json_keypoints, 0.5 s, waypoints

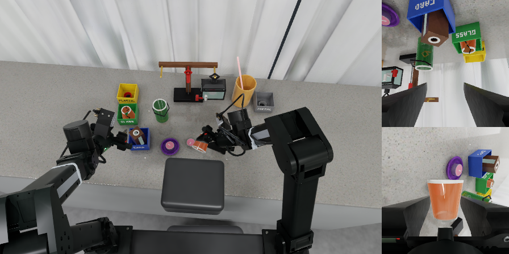R 340 -23 87, 17 71 -69, 16 67 73, 48. L 337 265 185, 74 -23 -64, 30 95 0, 49. Camera -17 17 920, 45 1 -89, 2 -100 0
{"right": {"points": [319.4, -108.4, 169.4, 334.2, -46.0, 62.3, 345.0, -0.6, 111.9]}, "left": {"points": [249.0, 292.0, 261.2, 347.5, 297.7, 184.7, 327.0, 231.6, 184.6]}}

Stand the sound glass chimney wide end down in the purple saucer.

{"right": {"points": [326.4, -76.0, 156.7, 358.2, 8.6, 72.6, 331.4, 39.4, 113.4]}, "left": {"points": [248.9, 292.0, 261.0, 347.7, 298.3, 184.6, 326.9, 231.1, 184.5]}}
